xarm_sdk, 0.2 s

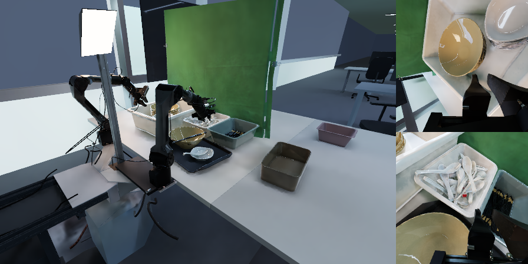R 456 -150 155, 68 20 -71, 51 -82 26, 32. L 297 296 202, 63 0 -77, -71 -39 -58, 25. Camera -410 -908 572, 66 63 -40, 70 -72 1
right.set_servo_cartesian([455.5, -149.8, 154.5, 159.7, -41.1, 45.9])
right.set_gripper_position(274)
left.set_servo_cartesian([297.4, 296.0, 201.5, -143.0, -14.1, -72.0])
left.set_gripper_position(211)

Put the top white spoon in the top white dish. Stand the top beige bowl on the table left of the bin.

right.set_servo_cartesian([492.4, -126.1, 156.4, 156.8, -40.0, 52.7])
right.set_gripper_position(267)
left.set_servo_cartesian([309.8, 292.1, 199.7, -144.2, -7.2, -80.8])
left.set_gripper_position(207)
